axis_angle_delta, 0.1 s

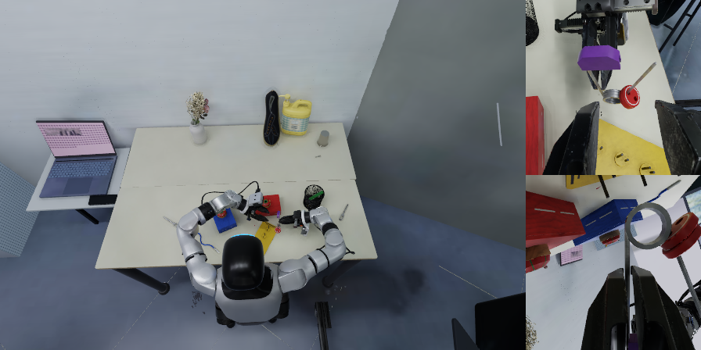R 276 -137 95, 8 92 -38, -91 22 34, 2. L 274 -72 160, -22 -82 -53, -97 14 20, 35. Camera -195 -49 1213, 54 -1 -84, -5 -100 -1

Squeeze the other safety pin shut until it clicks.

right position: 0.0 0.0 0.0; rotation: 0.25 0.44 0.86 0.1; gripper: 0.0
left position: 0.2 -1.5 -1.7; rotation: -0.14 0.91 -0.39 6.0; gripper: 7.0
